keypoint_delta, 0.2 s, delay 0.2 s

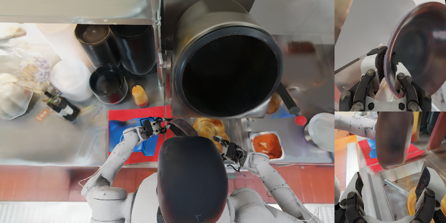R 221 1063 188, -92 9 37, 38 4 92, 97. L 28 1054 315, 88 -39 28, 37 20 -90, 6. Camera 1256, 0 94 33, 100 -1 0

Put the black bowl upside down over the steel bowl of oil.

R500500500497500497501500505 L509498503499497501504499491
